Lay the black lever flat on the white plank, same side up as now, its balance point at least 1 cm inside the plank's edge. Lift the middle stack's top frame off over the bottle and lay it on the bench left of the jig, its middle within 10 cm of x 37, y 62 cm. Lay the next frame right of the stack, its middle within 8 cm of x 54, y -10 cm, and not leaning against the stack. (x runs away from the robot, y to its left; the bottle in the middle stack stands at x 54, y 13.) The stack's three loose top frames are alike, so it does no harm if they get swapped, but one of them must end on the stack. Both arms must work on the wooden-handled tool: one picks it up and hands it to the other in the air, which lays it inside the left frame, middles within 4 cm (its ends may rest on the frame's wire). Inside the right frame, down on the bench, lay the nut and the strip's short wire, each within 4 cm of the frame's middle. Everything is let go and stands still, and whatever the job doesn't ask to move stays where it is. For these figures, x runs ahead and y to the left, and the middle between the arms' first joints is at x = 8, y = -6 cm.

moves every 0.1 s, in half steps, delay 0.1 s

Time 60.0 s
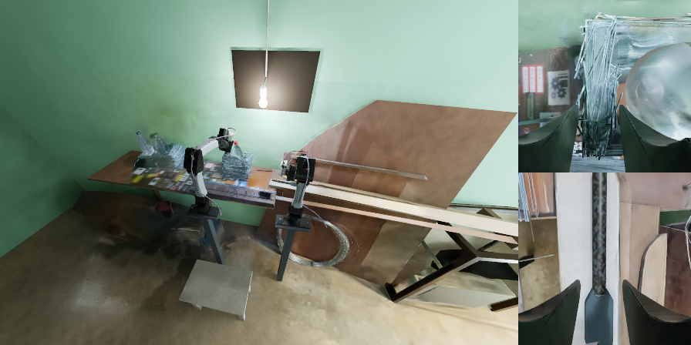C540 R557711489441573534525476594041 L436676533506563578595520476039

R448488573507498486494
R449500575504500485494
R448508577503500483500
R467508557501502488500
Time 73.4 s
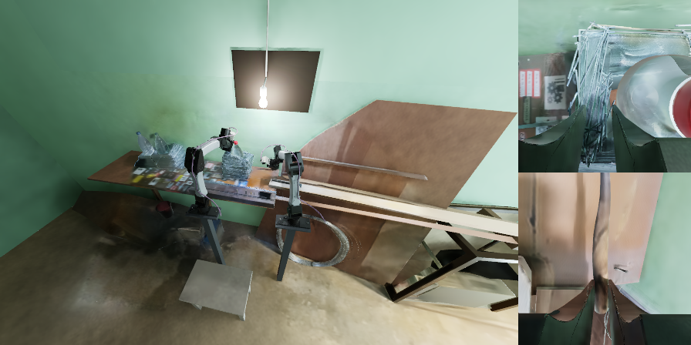C540 R530714520458582539504459591013 L438675534506561579595520477025

L496526486495502503500
L496526486495502503500
L496526486495502503500
L498518490
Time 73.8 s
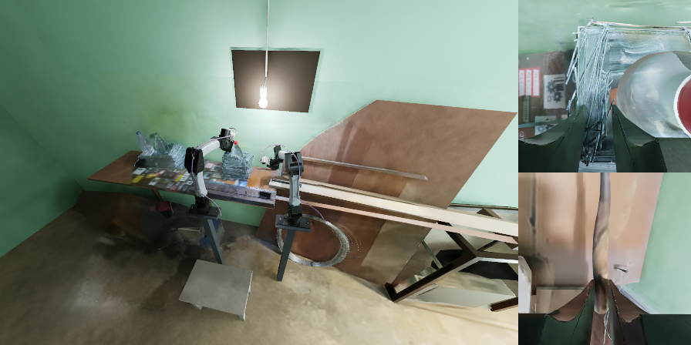C540 R530714520458582539504459591013 L438677534506562578595520477025

L500506496
L500502496
L498502496
hold
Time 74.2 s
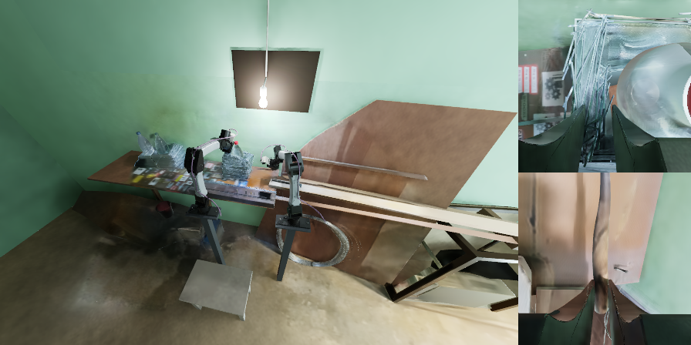C540 R530714520458582539504459591013 L438679533506562578595520477025

hold
hold
L500502500498500501475
L500500500498500501475
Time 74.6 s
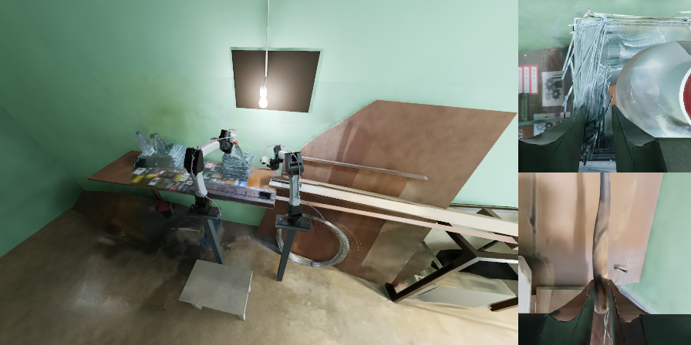C540 R530714520458582539504459591013 L438679533507563578595520476018

L498500501500498500489
hold
hold
hold
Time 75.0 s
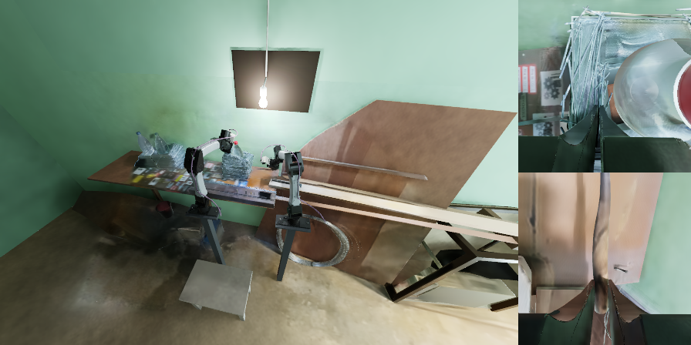C540 R530714520458582539504459591013 L438679532507563577595520475001

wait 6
L499488503
L499478503
L498466501
L499456503
L499446503
L497442504506500499499
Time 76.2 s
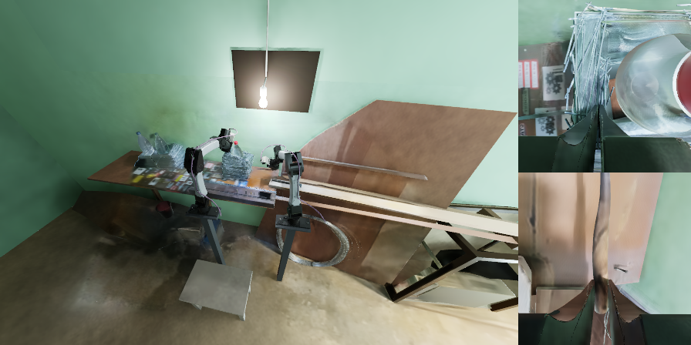C540 R530714520458582539504459591013 L438677531506565576595520475002

L498454505505500497499
L501466506505500497499
L501476506
L501480506
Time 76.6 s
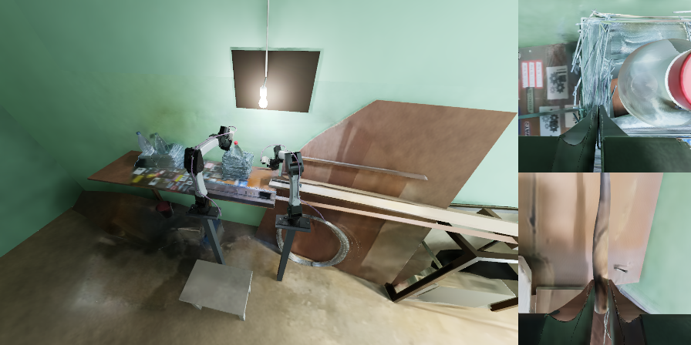C540 R530714520458582539504459591013 L437673530506565576595520476002

L500478509505500497499
L500478509505500497499
L501484506
L500492504
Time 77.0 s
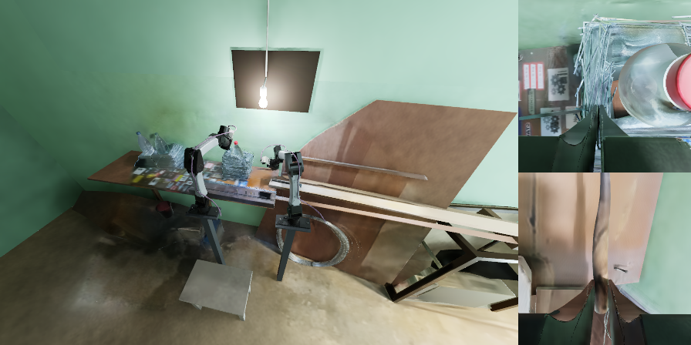C540 R530714520458582539504459591013 L437671531506564577595520476002

hold
hold
hold
hold
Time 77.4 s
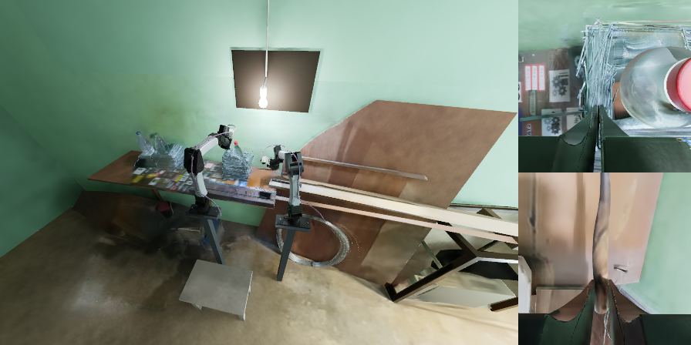C540 R530714520458582539504459591013 L437670531506563577595519476002

hold
L494494501501500493499
L486488498502500486499
L473466495505500473499
L470444488508500461499
L473410480512498455499
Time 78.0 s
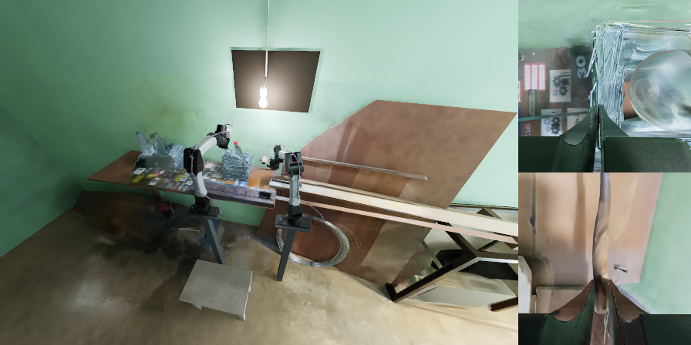C540 R530714520458582539504459591013 L432669533508563577597514478002

L481386474514496454499
L481376474514496458499
L473376475513496461499
L453410480511496471499
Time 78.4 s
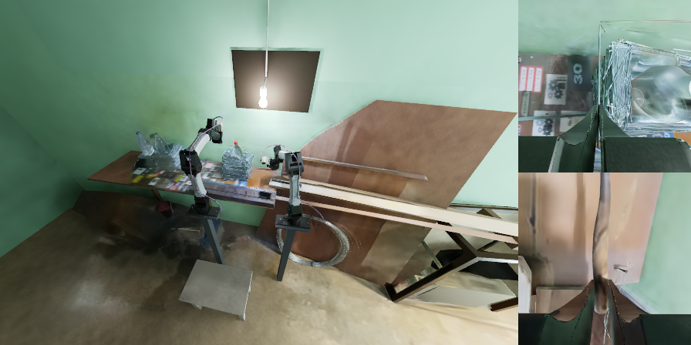C540 R530714520458582539504459591013 L425654531516556581599495484002

L442442485509498481499
L434472487503500488499
L432482487503502492499
L433484489505504496499
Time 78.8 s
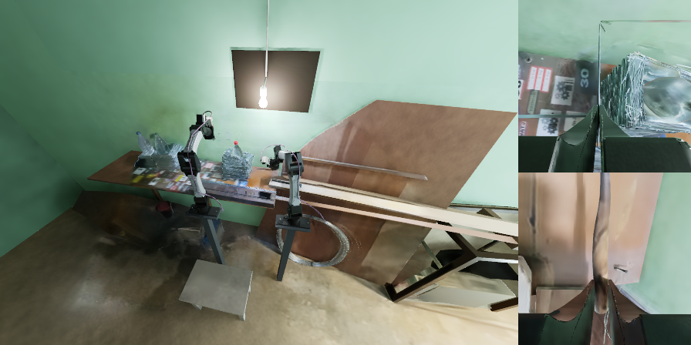C540 R530714520458582539504459591013 L412646531516553584599486490002

L434490491504506498499
L461492492502508499499
L461502492503508501499
L453516493501508502499
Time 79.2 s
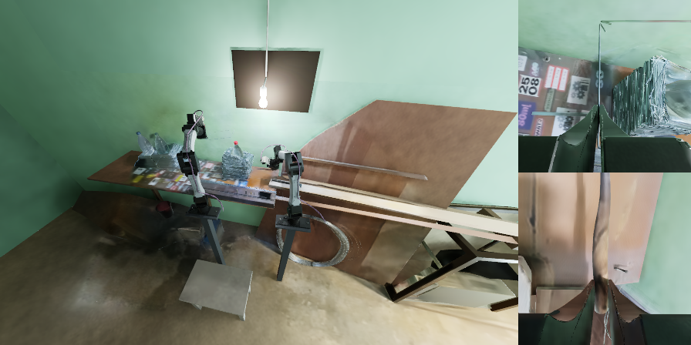C540 R530714520458582539504459591013 L399644530515551585598484492002

L432526492499504503499
L457528493
L464542490496508502499
L460556486496508502499
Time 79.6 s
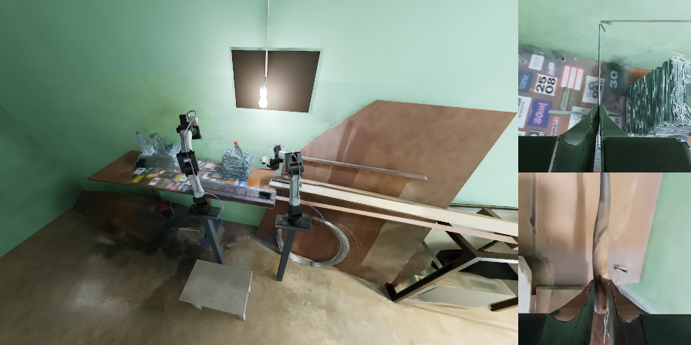C540 R530714520458582539504459591013 L388644529512550586599486495002

L443564478496504502499
L466544478
L474534472502506504499
L470534468504508505499
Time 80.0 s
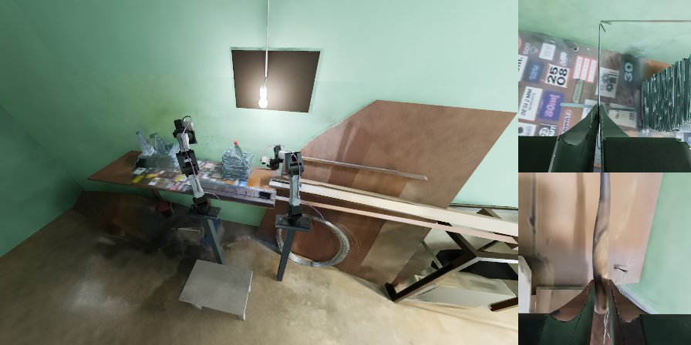C540 R530714520458582539504459591013 L378654527510552585599485497002

L455544459503506505499
L474532468503506505499
L478534471503508505499
L472536469503508507499
